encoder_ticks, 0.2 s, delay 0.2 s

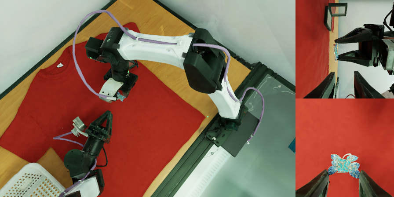R joints 20 126 106 -73 -19 -86, 370 -109 74, -16 29 -94, 96 28 -8, 39. L joints -29 123 40 78 41 -88, 341 -14 87, 34 -94 -6, 4 -5 100, 26. Camera 141 2 747, 20 -22 -95, -75 -66 0
2279,3481,3255,1220,1829,1068,39,1715,3445,2501,2936,2511,1050,26

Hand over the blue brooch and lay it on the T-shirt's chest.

2287,3461,3276,1212,1779,1042,34,1715,3445,2501,2936,2511,1050,26
